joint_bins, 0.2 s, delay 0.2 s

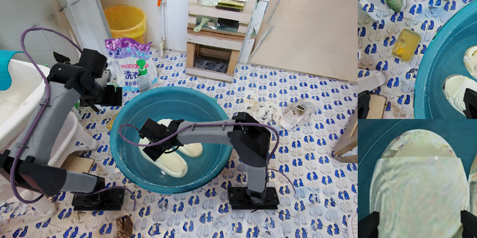R joints 68 109 76 -33 8 15, 191 91 88, 28 32 -90, 77 -63 2, 70. L joints -15 76 90 -79 -8 -15, 278 258 298, 44 2 -90, 2 -100 -1, 90. Camera -193 2 855, 57 -2 -82, -1 -100 1

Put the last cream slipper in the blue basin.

128 128 128 128 128 128 83 128 128 128 128 128 128 255
